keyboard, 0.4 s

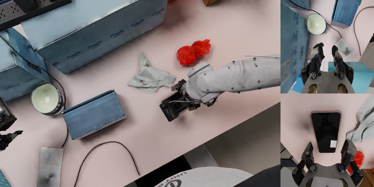R 169 890 138, -10 99 -5, -52 -1 85, 98. L -383 711 17, 34 90 28, 65 0 -76, 26. Camera 919, 0 98 17, 100 0 0

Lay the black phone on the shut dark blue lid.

R> a1 f14 s1 x40 L> x1
